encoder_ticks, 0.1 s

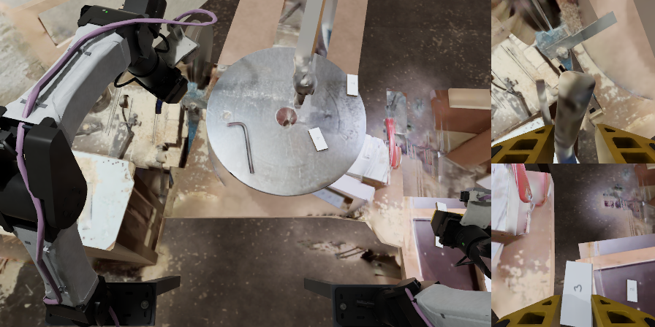R joints -62 95 20 5 -30 -48, 185 -454 -153, 58 -3 -81, -13 -99 -5, 20. L joints -13 122 100 -59 7 24, 433 160 -36, 13 -16 -98, -61 -79 4, 28. Camera 81 7 627, 27 -1 -96, 1 -100 1
1341,3128,2277,2108,1706,1505,20,1900,3436,3188,1379,2130,2320,28

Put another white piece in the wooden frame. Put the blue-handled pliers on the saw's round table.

1283,3242,2307,2174,1733,1451,0,1852,3414,3287,1297,2127,2261,0
